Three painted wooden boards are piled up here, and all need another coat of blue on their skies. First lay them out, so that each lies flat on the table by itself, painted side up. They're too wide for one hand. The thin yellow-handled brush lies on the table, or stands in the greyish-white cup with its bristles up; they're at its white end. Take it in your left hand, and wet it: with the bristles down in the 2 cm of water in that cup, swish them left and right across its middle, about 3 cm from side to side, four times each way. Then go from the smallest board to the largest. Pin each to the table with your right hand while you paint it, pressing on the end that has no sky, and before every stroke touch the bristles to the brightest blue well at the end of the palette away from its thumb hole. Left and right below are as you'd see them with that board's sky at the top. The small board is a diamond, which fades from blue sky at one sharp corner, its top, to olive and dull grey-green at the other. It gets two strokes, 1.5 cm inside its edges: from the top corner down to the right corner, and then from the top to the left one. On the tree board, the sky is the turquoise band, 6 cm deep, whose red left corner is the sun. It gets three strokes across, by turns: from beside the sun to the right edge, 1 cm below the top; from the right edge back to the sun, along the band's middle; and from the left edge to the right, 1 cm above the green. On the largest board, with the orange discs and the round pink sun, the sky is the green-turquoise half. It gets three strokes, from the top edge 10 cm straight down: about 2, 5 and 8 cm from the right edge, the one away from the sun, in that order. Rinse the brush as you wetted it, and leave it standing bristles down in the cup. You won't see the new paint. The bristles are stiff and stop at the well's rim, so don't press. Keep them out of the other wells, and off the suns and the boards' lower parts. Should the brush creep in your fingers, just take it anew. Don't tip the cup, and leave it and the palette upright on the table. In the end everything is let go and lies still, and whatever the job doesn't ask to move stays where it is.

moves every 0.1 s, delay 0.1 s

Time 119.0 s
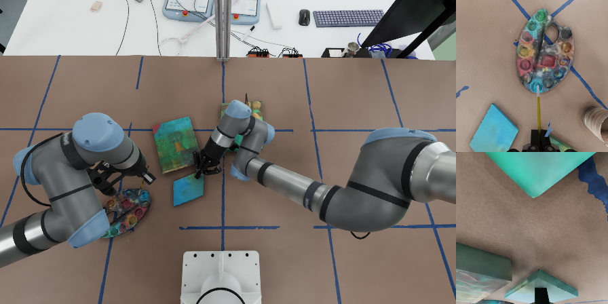C570 R478703295452566443577501436000 L439674289496600496423500564004

R502505499
R502505498
R502505498
R502505498
R502505498
R502505498 L505501499500502500495
R502505499 L518502495500510499495
R502505498 L537503488500521499495
R502505498 L557504479500533499495
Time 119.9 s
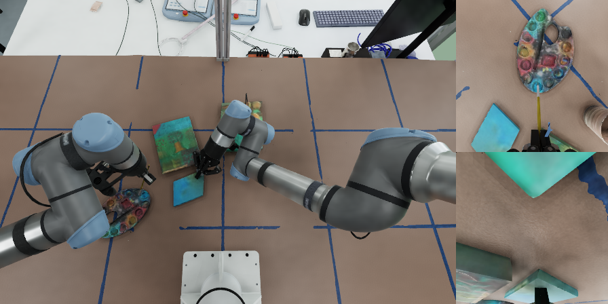C570 R478703295452566443577501436000 L441674288497600496426500567004

R502505498 L574504471501542499495
R502505498 L584502464501548498495
R502505498 L586500461501549498495
R502505498 L578498462501545498495
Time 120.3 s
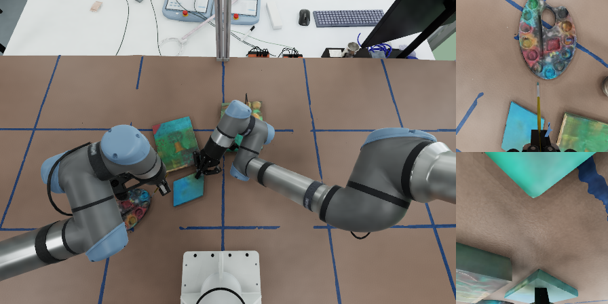C570 R478703295452566443577501436000 L458675282497600498454500589004

R502505498 L562497468501536498495
R502505498 L542498478501524499495
R502505498 L525498486500514499495
R502505499 L513499492500507500495
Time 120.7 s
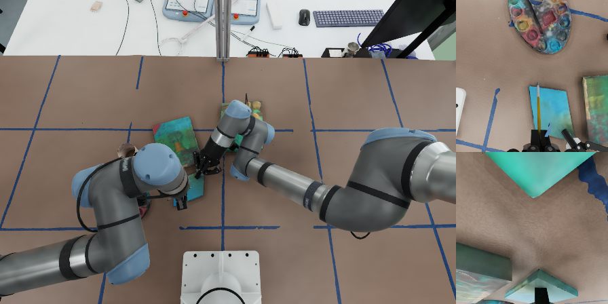C570 R478703295452566443577501436000 L472674275498600500480500598004

R502505498 L507500496500503500495
R502505498 L503501498
R502505498 L502501499
R502505498
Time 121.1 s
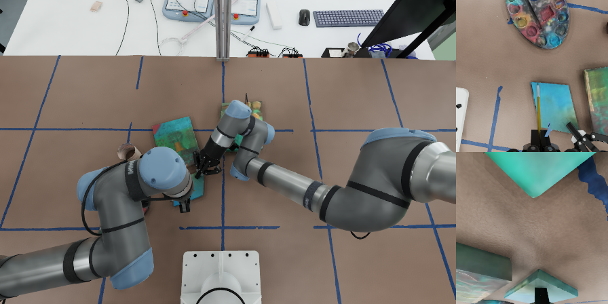C570 R478703295452566443577501436000 L474674274498600500483500598004

R502505499
R502505498
R502505499
R502505498
R502505498
R502505498
R502505498
R502505498 L501506501
R502505498 L502511501
R502505499 L503514501
R502505498 L504518501
R502505498 L505520501
